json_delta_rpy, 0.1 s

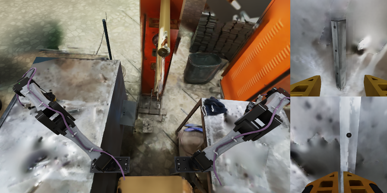R 254 -570 82, 0 4 -100, -64 -77 -3, 2. L 307 586 99, 1 0 -100, 98 18 1, 46. Camera -81 46 921, 49 -1 -87, 0 -100 1

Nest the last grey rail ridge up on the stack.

{"right": {"grip": 0.00}, "left": {"position": {"x": -0.3, "y": 0.2, "z": -0.6}}}
